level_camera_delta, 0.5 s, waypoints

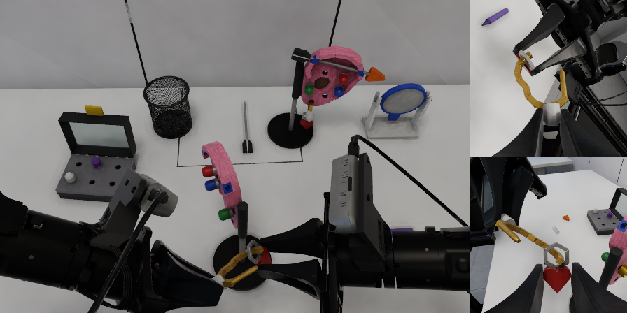R 33 428 191, -93 32 16, 18 3 98, 25. L -35 397 146, 86 52 -4, 37 -65 -66, 15. Camera 623, -1 78 62, 100 1 0

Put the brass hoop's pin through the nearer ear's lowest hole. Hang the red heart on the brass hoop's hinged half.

R495505502500501498475 L500500500500500500485
